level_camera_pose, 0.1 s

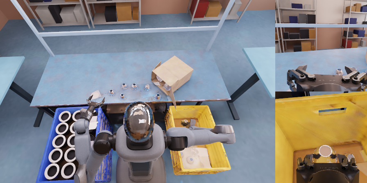R 476 1503 533, 4 81 58, 99 4 -13, 69. L -350 1049 607, 23 23 95, 97 1 -24, 103. Camera 1298, -2 85 53, 100 2 0
R619876383504581558599504487069 L412762402523523595597501476103

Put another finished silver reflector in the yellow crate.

R625891389510583555598502479063
